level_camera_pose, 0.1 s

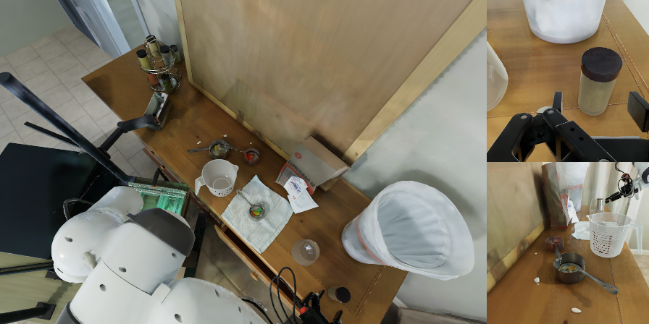R 282 836 -73, 67 50 55, 64 -1 -77, 68. Camera 909, 1 89 45, 100 -1 0
R570709232567550555564499423068

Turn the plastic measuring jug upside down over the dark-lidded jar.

R550704238555541573578508438028
